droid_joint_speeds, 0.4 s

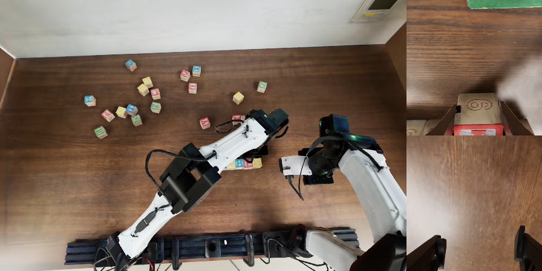R joints -12 78 48 -61 0 -102, 208 -292 91, -1 0 -100, 100 2 -1, 61. L joints -54 143 121 -68 -1 -53, 290 -135 21, -1 1 -100, 2 -100 -1, 30. Camera 70 25 794, 36 -1 -93, -4 -100 0

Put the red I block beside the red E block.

[0.00, 0.00, 0.00, 0.00, 0.00, 0.00, 0.39, 0.00, 0.06, 0.01, 0.00, 0.00, 0.02, 0.79]
